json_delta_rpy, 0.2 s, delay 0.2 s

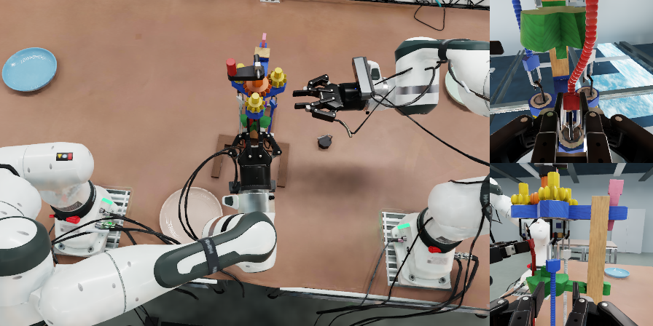R 262 -89 330, -15 99 -1, 99 15 -1, 36. L 163 25 362, 97 11 22, -13 99 4, 21. Camera -283 21 1153, 39 2 -92, 8 -100 1

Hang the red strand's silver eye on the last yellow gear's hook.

{"right": {"grip": 0.40}, "left": {"position": {"x": -0.8, "y": 0.0, "z": 0.5}, "grip": 0.00}}
